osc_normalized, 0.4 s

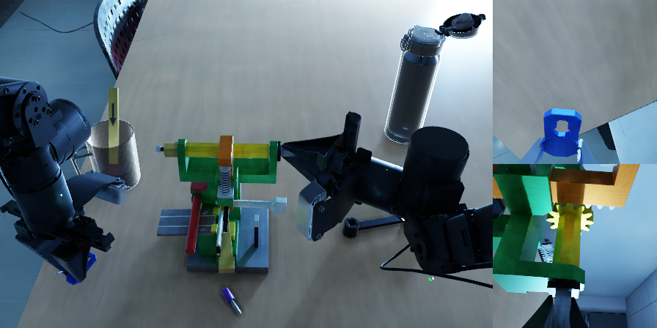R 469 -78 167, 48 88 -1, 2 0 100, 10. L 343 201 62, -11 -10 -99, -46 -88 14, 24. Camera -58 -41 600, 75 3 -65, 5 -100 0

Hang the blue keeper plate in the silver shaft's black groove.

[0.000, 0.000, 0.000, 0.000, 0.000, 0.000, 1.00, 0.114, -0.035, 0.096, -0.314, -0.223, -0.213, 1.00]
